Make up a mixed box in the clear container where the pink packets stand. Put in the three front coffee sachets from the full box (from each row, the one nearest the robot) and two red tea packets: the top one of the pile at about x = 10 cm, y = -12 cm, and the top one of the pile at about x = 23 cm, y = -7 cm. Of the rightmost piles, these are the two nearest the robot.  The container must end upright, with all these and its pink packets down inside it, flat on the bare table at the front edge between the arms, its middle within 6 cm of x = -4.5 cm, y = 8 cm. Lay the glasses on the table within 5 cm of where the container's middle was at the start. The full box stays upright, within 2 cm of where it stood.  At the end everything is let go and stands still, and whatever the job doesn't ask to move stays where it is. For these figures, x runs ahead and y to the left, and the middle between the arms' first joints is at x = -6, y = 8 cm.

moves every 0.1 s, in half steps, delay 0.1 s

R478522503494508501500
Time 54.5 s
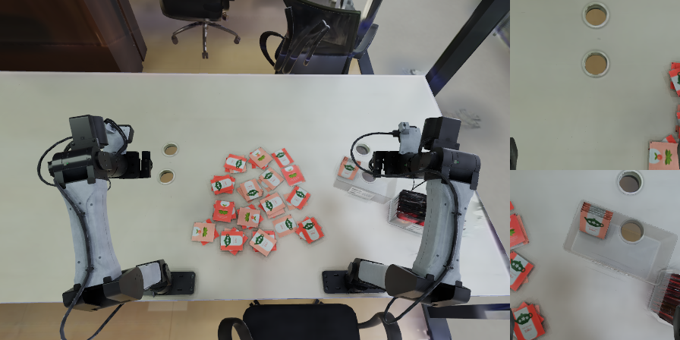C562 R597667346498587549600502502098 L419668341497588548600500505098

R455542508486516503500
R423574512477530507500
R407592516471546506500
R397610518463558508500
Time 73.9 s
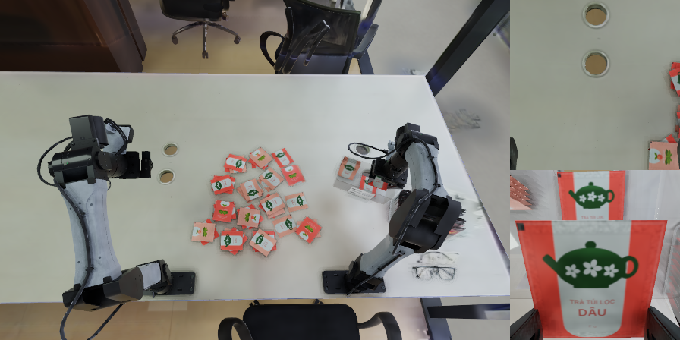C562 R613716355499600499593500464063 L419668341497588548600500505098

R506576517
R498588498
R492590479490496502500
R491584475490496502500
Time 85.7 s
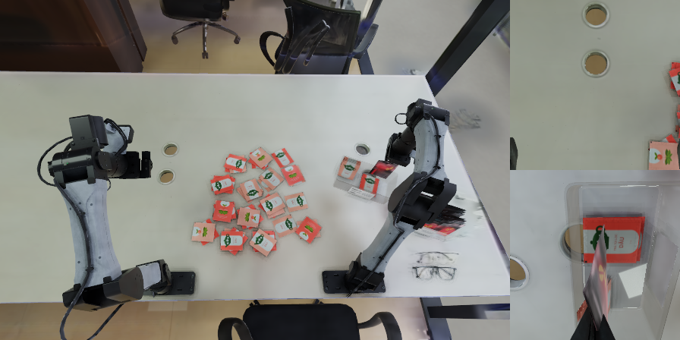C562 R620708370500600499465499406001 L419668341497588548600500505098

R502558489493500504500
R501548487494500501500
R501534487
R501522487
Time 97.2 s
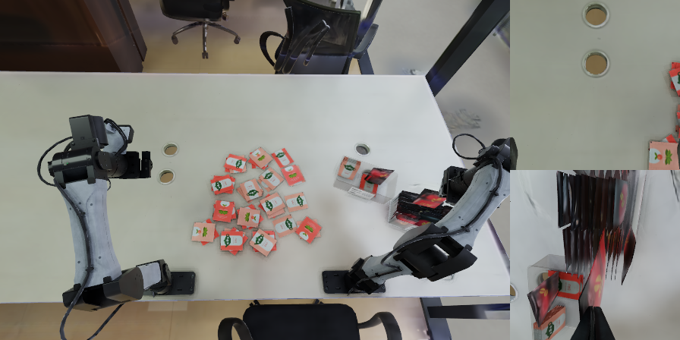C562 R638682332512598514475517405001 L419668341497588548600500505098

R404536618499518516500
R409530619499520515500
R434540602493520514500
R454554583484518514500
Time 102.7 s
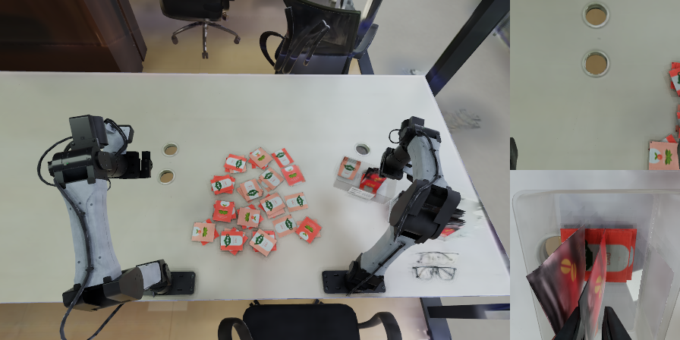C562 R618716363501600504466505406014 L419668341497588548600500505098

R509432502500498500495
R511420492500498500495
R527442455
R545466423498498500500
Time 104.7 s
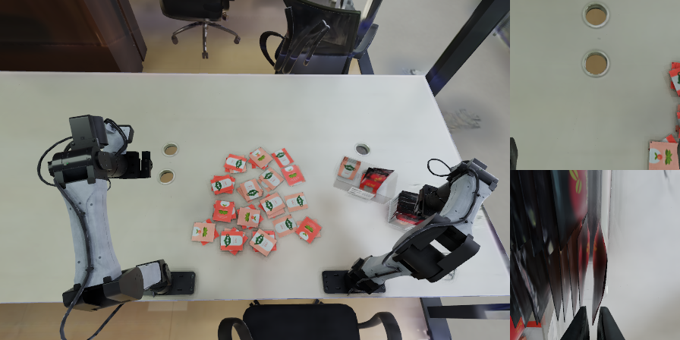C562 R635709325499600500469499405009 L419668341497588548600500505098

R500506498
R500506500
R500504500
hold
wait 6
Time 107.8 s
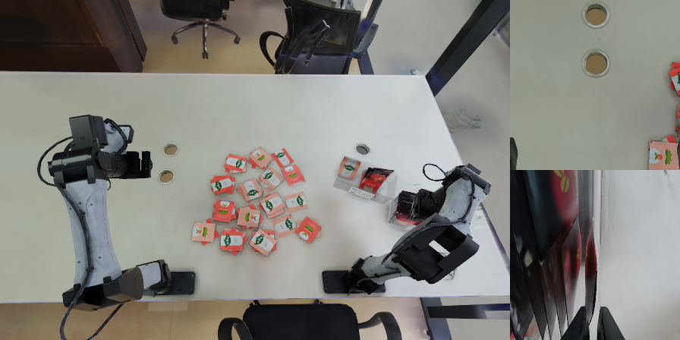C562 R634713324498600499469498405009 L419668341497588548600500505098

R498526498
R498528498
R497526496
R497526496
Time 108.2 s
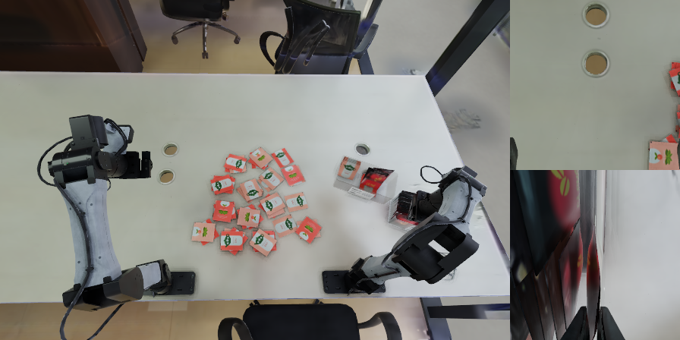C562 R635717324499600499469499405009 L419668341497588548600500505098

R497518496
R498510498
R498506500
R500506500
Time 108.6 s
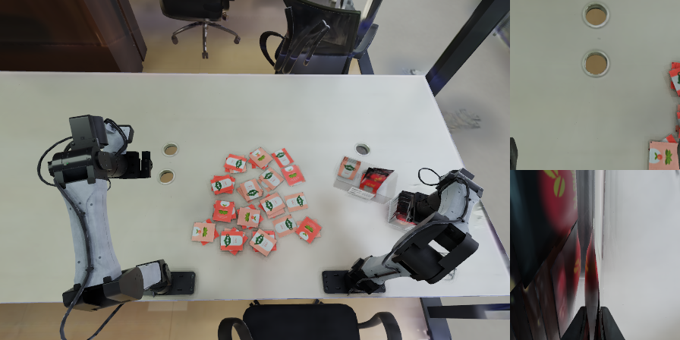C562 R634720324499600499469499405009 L419668341497588548600500505098

R498506498
R498504498
R498504498500500500495
R500504500500500500495
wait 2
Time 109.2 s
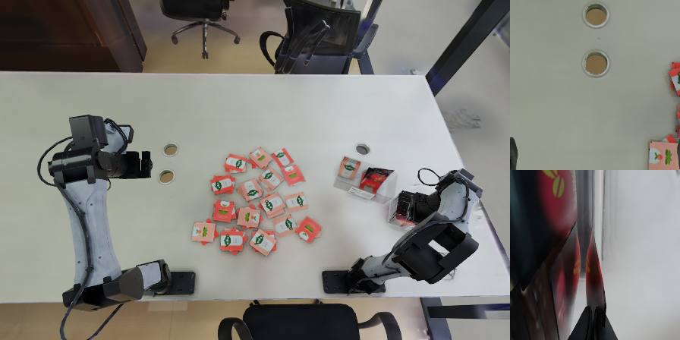C562 R634720323499600499469499405003 L419668341497588548600500505098

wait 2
R504490507
R509478514
R512454516
R514434518
R514420518
R512416516
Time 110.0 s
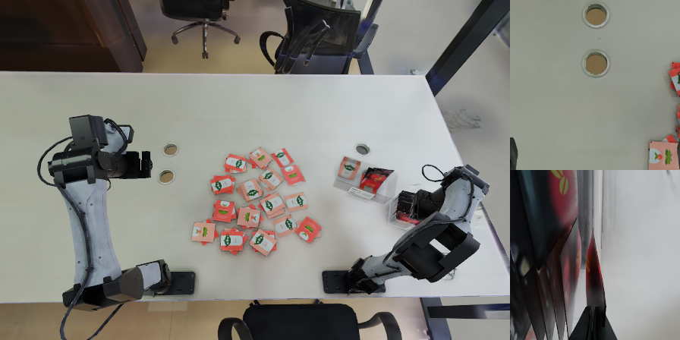C562 R635714324498600498469497405003 L419668341497588548600500505098

R512416516
R511418514
R506414507510500490500
R498408500515500485500
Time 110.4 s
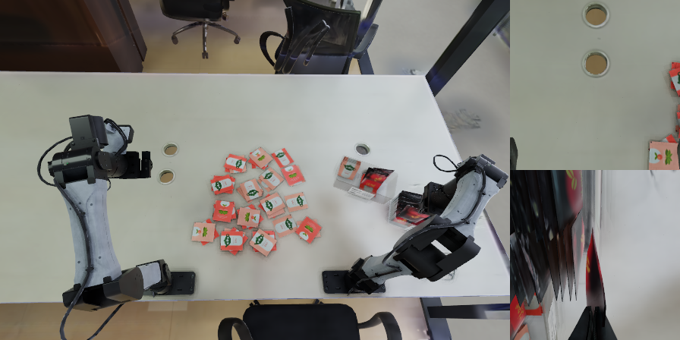C562 R635701324498600499469498405003 L419668341497588548600500505098

R483418516517500484500
R471426535518500486500
R449454576514502491500
R432474606512506498500
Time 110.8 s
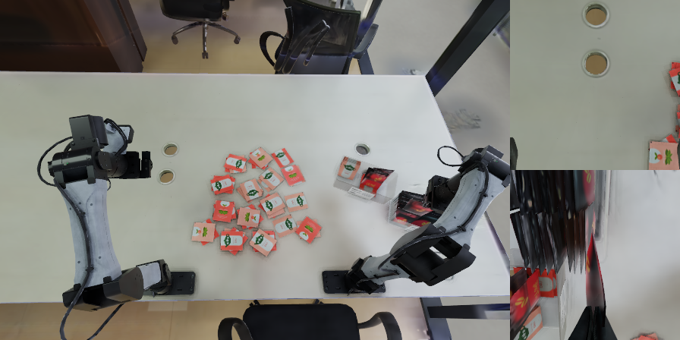C562 R632691327504600505471506404003 L419668341497588548600500505098

R424486624509512502500
R425496628507516505500
R442512610499518506500
R460524592491518508500
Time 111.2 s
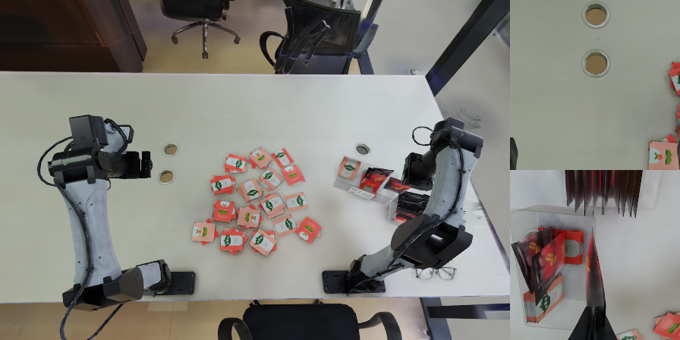C562 R619691346503600506473507404003 L419668341497588548600500505098

R482528561489516506500
R492528539487512505500
R496510519493508504500
R497496515
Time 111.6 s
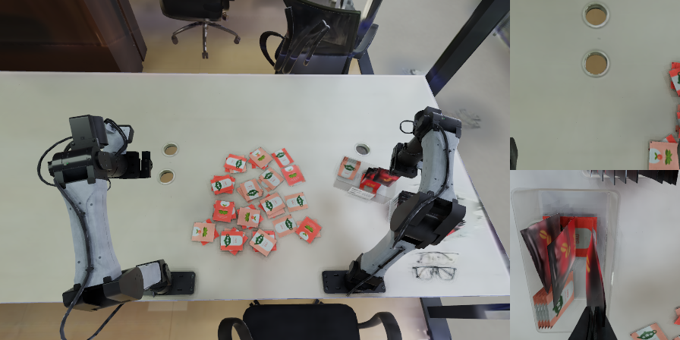C562 R616698355499600499468499405003 L419668341497588548600500505098

R496490511
R496488511
R496490511
R496490511
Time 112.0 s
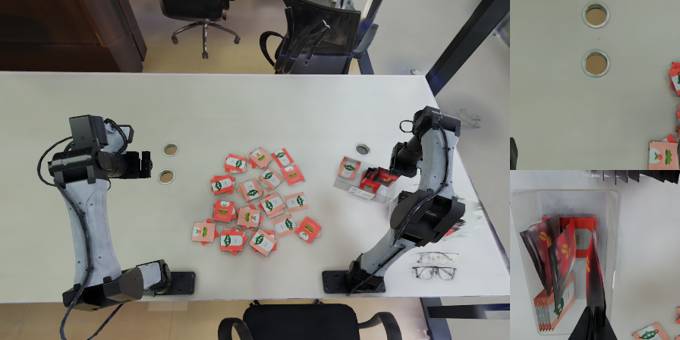C562 R616698355499600498467498406003 L419668341497588548600500505098

R496494509
R495498505
R496500503
hold
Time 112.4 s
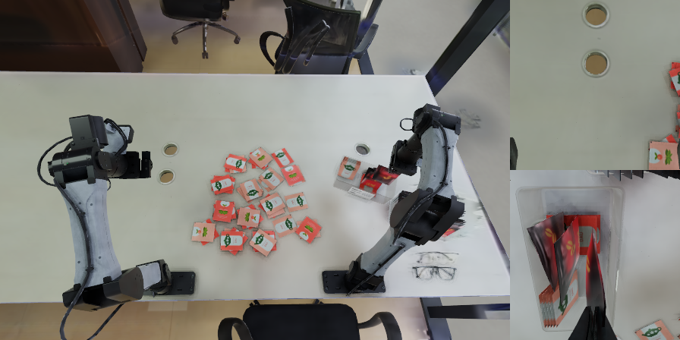C562 R616697356499600499466499406003 L419668341497588548600500505098

hold
hold
R500528502
R500556502496500501500
R498584498492500502500
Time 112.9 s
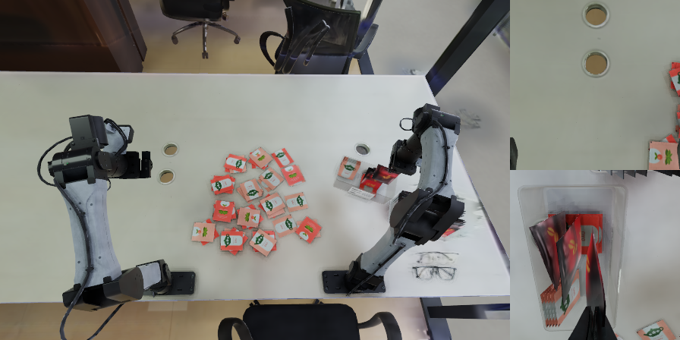C562 R616698357499600499466499406003 L419668341497588548600500505098

R497592495490500502500
R499584494492500502500
R500574492492500502500
R499558488492500502500
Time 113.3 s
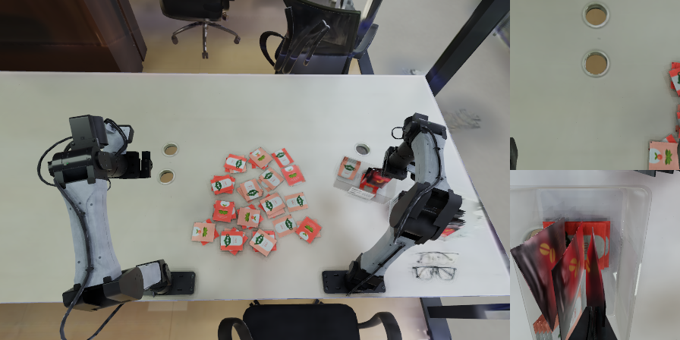C562 R616710359499600499466498406003 L419668341497588548600500505098

R498546488494500501500
R498532488
R499522488
R499518488
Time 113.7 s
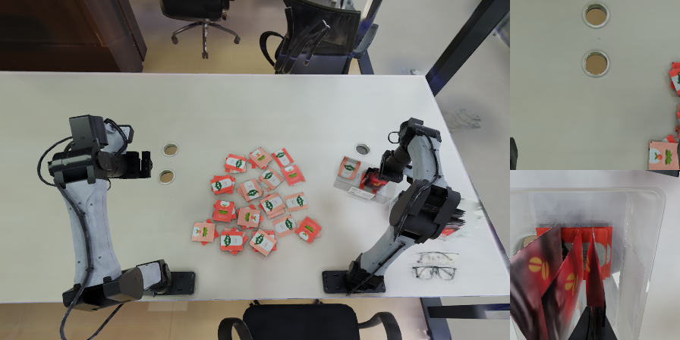C562 R616716359499600498466497406003 L419668341497588548600500505098

R499516488
R499516488494500501513
R498514488496500501513
R500512490496500501508
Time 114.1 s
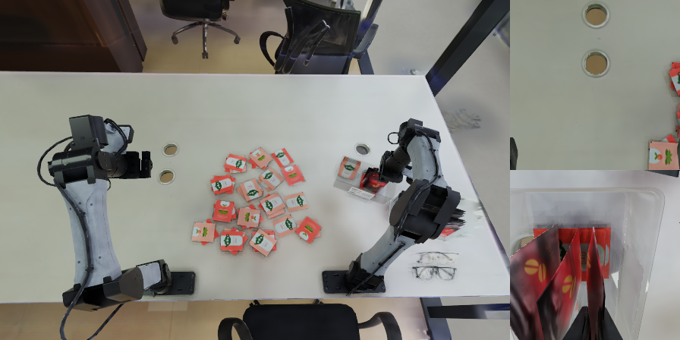C562 R616717358498600497466496406011 L419668341497588548600500505098

R501506494
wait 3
R502484502
R503468505
R497448507
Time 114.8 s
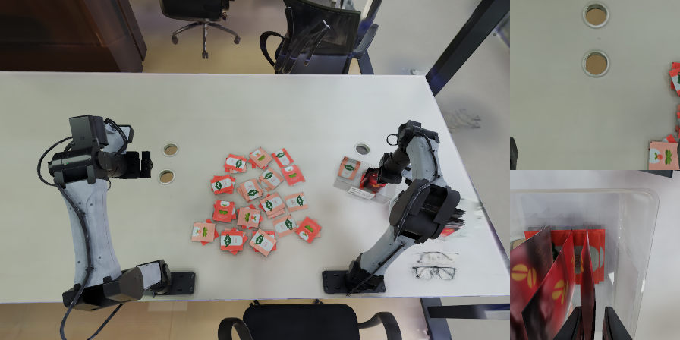C562 R616717357498600494466494406015 L419668341497588548600500505098

R494432511507500496500
R467446499513500495509
R441460490519500494509
R426472477521500492505
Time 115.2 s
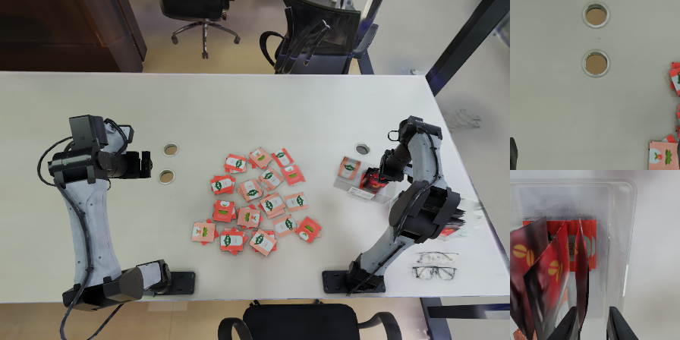C562 R613712356498600494467494406021 L419668341497588548600500505098

R429480472519504494500
R455496481513506495500
R477506488507506496500
R493504495504506497500
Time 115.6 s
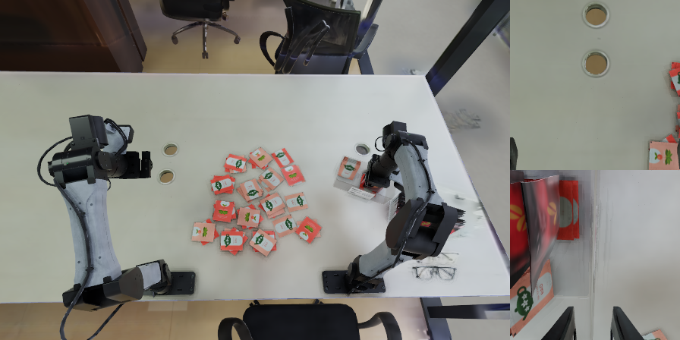C562 R602712353500600502468502405024 L419668341497588548600500505098

R498494498
R500486502505502497500
R500486502505500497500
R500486502505500497500
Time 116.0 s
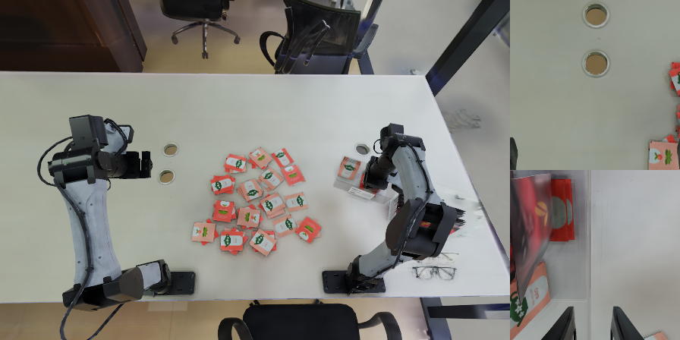C562 R601713352500600501466501406024 L419668341497588548600500505098

R500486502505500497500
R500486502505500497500
R500490502
R502494502
hold
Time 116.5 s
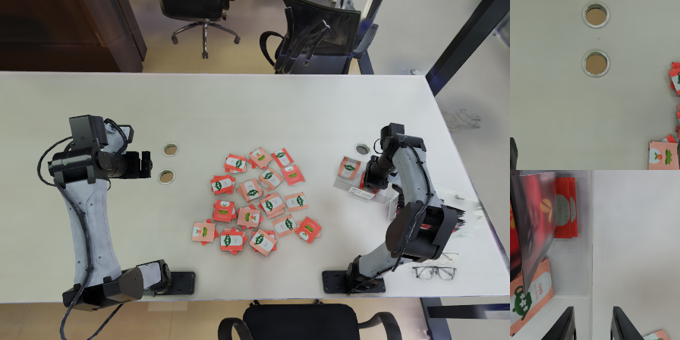C562 R601712352501600504466504406024 L419668341497588548600500505098

hold
hold
hold
R500520502
R500542502
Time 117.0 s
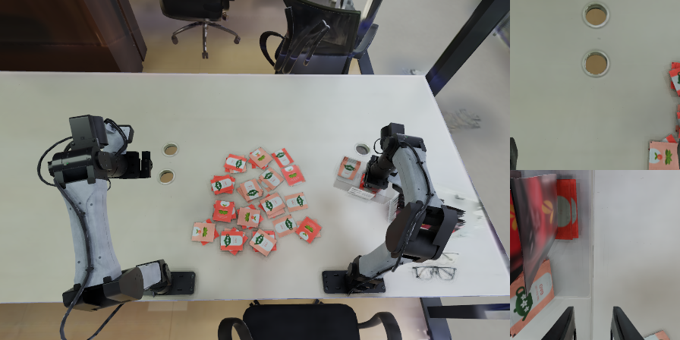C562 R601712352501600504466504406024 L419668341497588548600500505098

R502562498
R501570494
R501566494494500501500
R500562492492500502500
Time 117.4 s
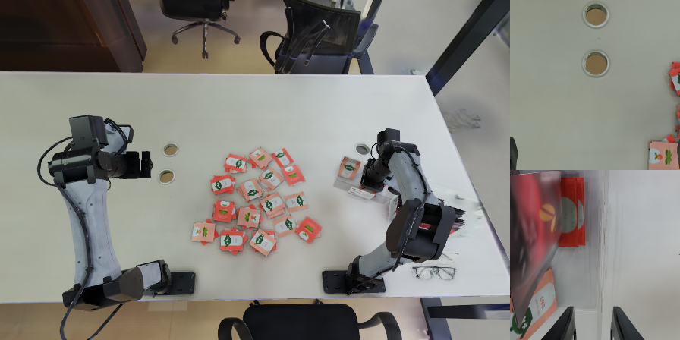C562 R602719354502600508466508406024 L419668341497588548600500505098

R500556492490500502500
R500552490490500502500
R500540490490500502500
R500528490490500502500
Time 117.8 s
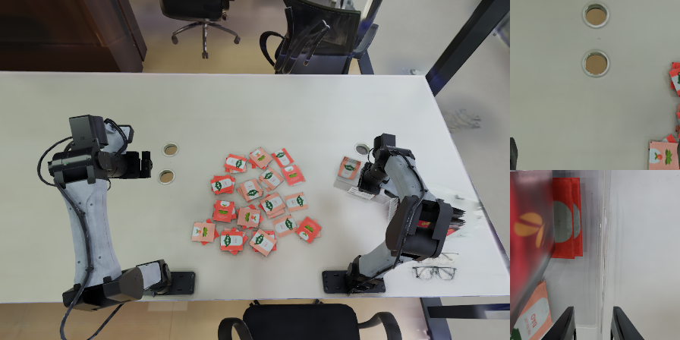C562 R602725354502600508466508406024 L419668341497588548600500505098

R501522494492500502500
R501522494492500502500
R501522494492500502492
R500522492492500502492
R501518494494500501487
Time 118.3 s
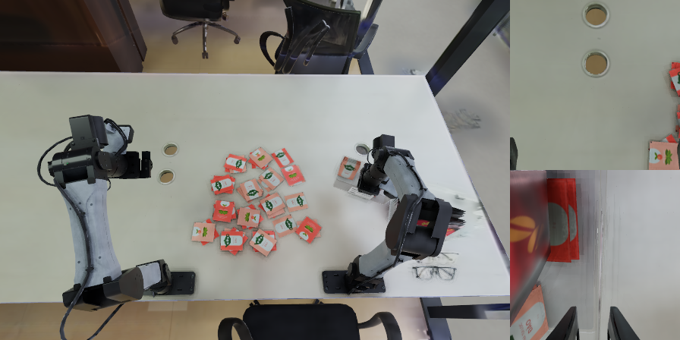C562 R602727354502600506466506406019 L419668341497588548600500505098

R501510496496500501489
R502504500498500500492
hold
hold
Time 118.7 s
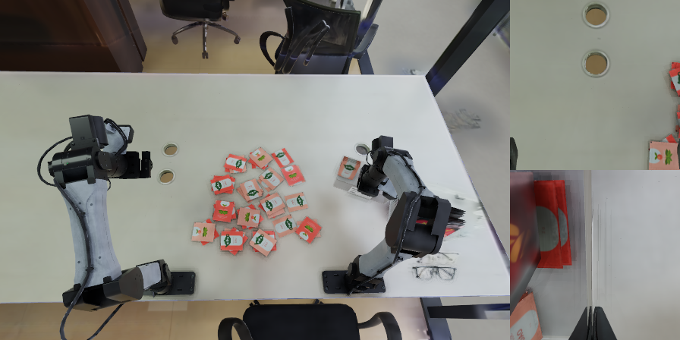C562 R602728353502600504466505406003 L419668341497588548600500505098

hold
R500488502
R503474504
R499442506
R495416507504494499499
R475410516510476498498
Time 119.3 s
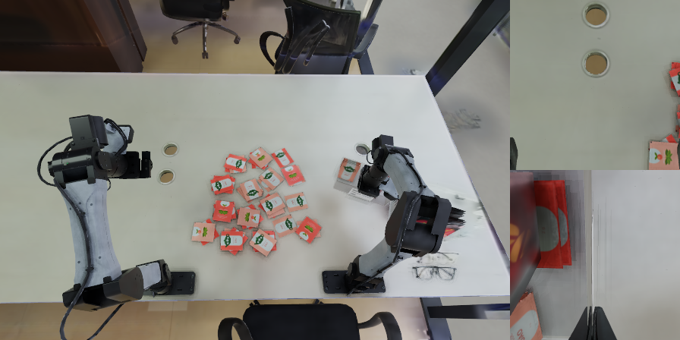C562 R601727351501600500466500406003 L419668341497588548600500505098

R457414521518460498498
R422430510518432498498
R401440505518412500498
R391448496519400502499
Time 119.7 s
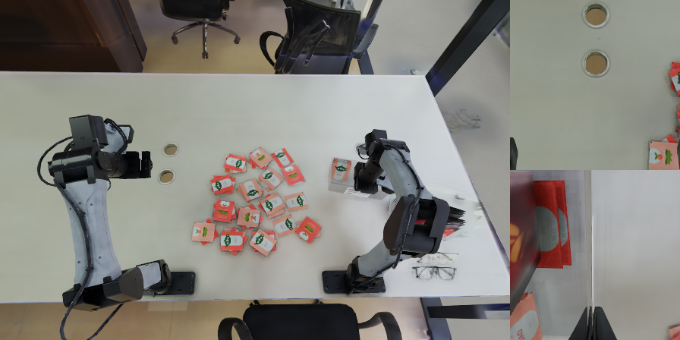C562 R595720350500600496483497402003 L419668341497588548600500505098

R390458484515394505499
R393466469511394506498
R392472462508392507498
R394474455506390507499
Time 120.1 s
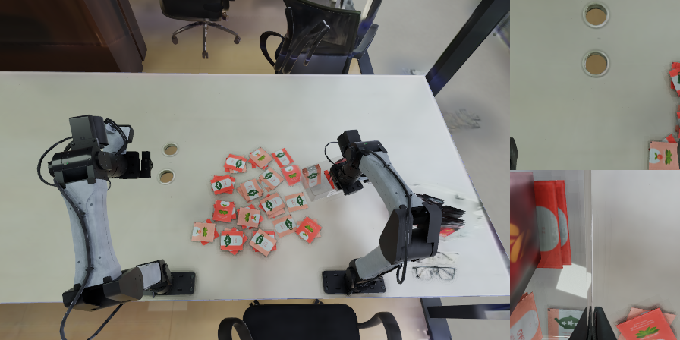C562 R577717348501600501537500407003 L419668341497588548600500505098

R396474452506390509499
R399472448506390511498
R401472445506390511498
R404472441506390511498
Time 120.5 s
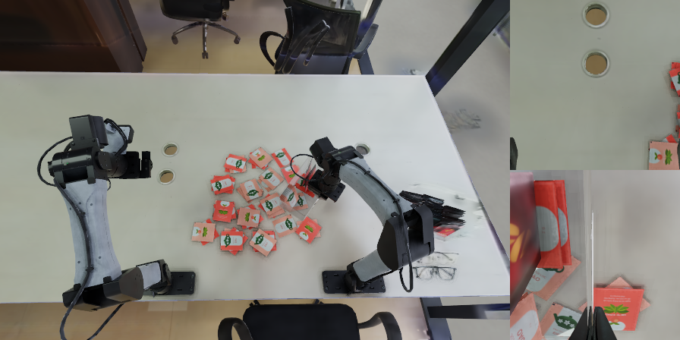C562 R558717340500600499586499449003 L419668341497588548600500505098

R407474436504390511499
R411474429502392512499
R413474426501392514498
R414474424501390514499
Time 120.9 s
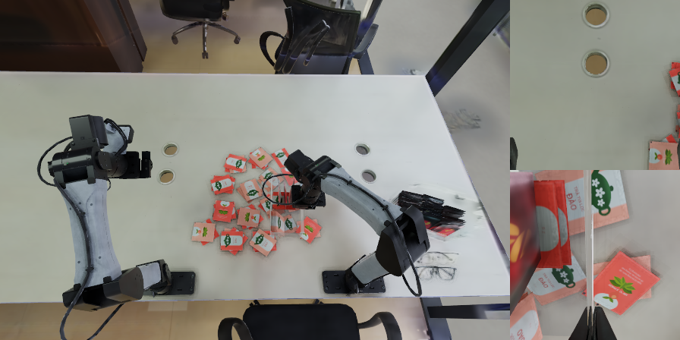C562 R544717330501600498600499504003 L419668341497588548600500505098

R416474422499390515498
R417474417499390513499
R417474415497390513498
R417474415497392513498
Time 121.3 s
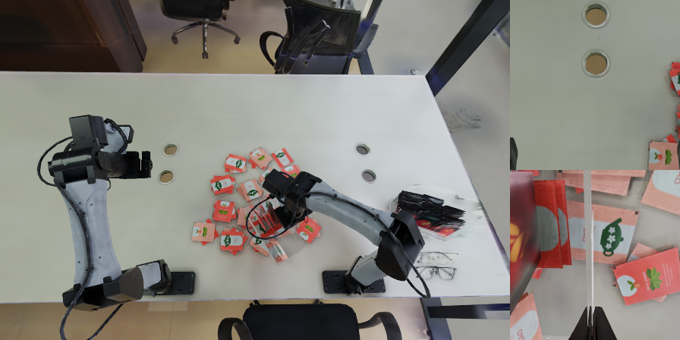C562 R532717317503600497581500559003 L419668341497588548600500505098

R416474413495394513499
R422474412495398513499
R426476411493400514499
R439488423493414514499
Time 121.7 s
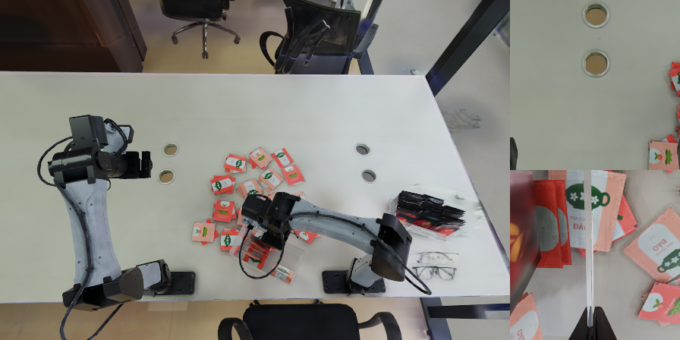C562 R521718303505600497537501593003 L419668341497588548600500505098

R447500433493428514499
R461520453492452512498
R471538469492470512499
R489542478491486506499
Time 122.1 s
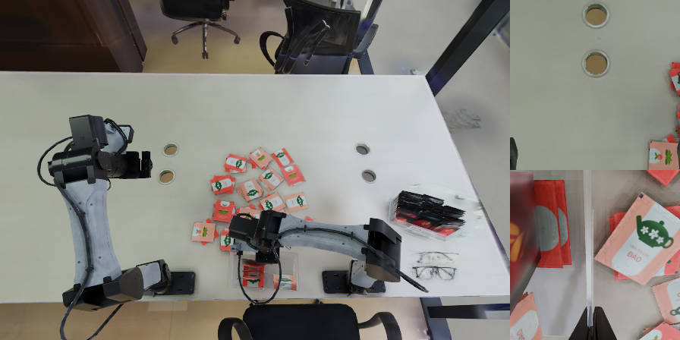C562 R514721295504600498502502600003 L419668341497588548600500505098

R500536480490492502498
R498522480493496504499
R494514481493496506498
R501510484494498501499
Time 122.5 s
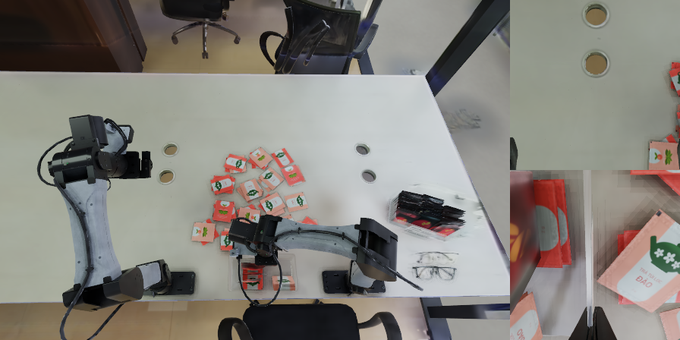C562 R514728294503600496498504600003 L419668341497588548600500505098

R503504483494498501499
R503502485
R505502485
R505502487496498499517
R505502487496498499517
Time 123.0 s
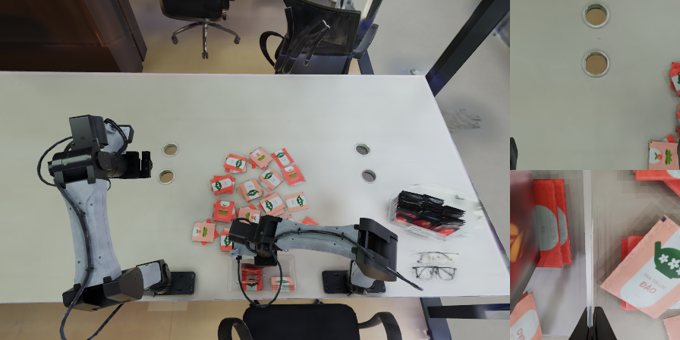C562 R514729293502600496498504600005 L419668341497588548600500505098

R500498490496498501510
R499496494
R497496495
R497496496
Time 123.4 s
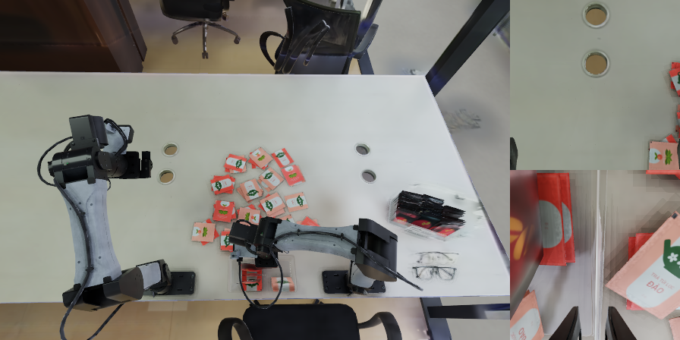C562 R514729292503600495497505600018 L419668341497588548600500505098

R497496496
R498496498
R498496500
R498496500
